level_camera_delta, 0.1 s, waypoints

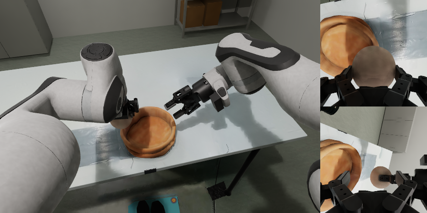R 39 547 473, -82 47 -33, -38 -88 -30, 85. L -142 570 479, -1 97 25, -100 0 -6, 73. Camera 756, 0 74 67, 100 0 0

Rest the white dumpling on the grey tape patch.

R468509528486512516500 L500500500500500500461
